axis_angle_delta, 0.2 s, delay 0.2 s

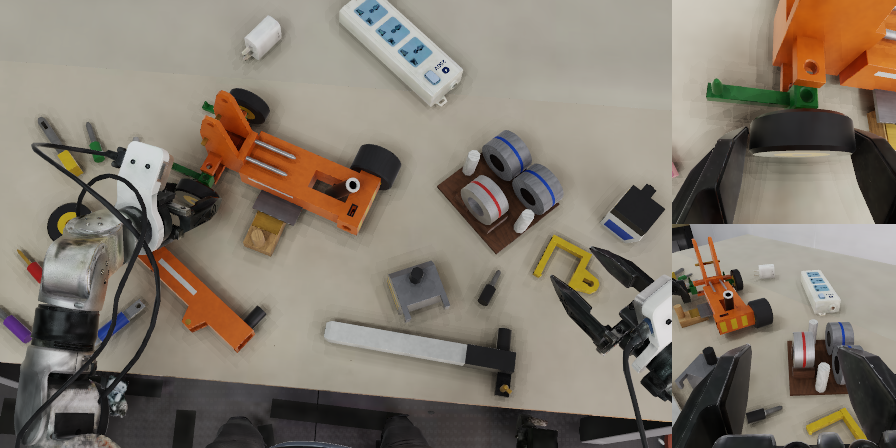R 305 -215 160, 68 71 -20, 72 -69 0, 48. L 370 211 34, 63 -36 -68, -26 -93 26, 56. Camera 60 -6 935, 32 5 -95, 15 -99 0

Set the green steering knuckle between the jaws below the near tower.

right position: 0.0 0.0 0.0; gripper: 4.8
left position: 1.2 -0.3 0.0; rotation: -0.66 0.11 -0.74 0.7; gripper: 4.1
